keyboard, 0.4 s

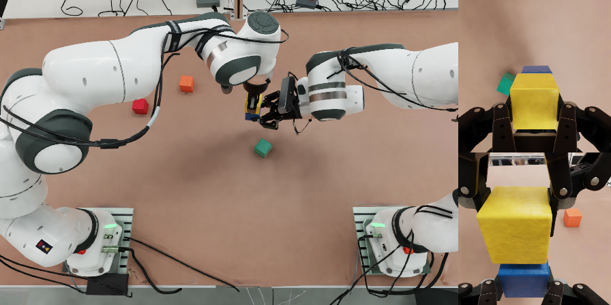R 69 886 456, -83 53 16, 18 0 98, 50. L 57 813 455, 0 100 0, 18 0 98, 49. Camera 1036, -3 94 33, 100 3 0

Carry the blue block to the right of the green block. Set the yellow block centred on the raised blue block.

R> w1 x41 L> d1 f11 x41
